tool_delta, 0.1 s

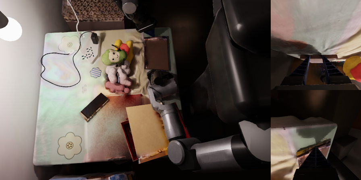R 109 937 616, 47 88 -7, 88 -46 13, 0. L 128 944 392, 5 81 59, -100 0 8, 45. Camera 956, 0 96 28, 100 0 0

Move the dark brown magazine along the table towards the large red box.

R492504493500498499500 L490499492500499500499
